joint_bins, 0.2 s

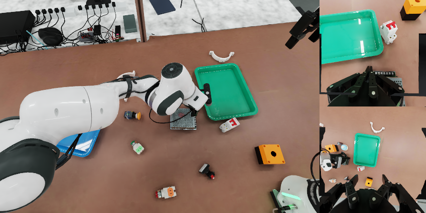R joints 4 -15 1 -121 1 101 -5, 453 -475 384, -8 -1 -100, 17 -98 0, 83. L joints -40 68 -29 -63 14 145 42, 417 -212 36, -7 -41 -91, -98 17 -1, 4. Camera 144 10 723, 42 -5 -91, -14 -99 -1

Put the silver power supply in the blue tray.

138 113 138 95 134 147 129 237 152 99 118 73 128 147 133 1
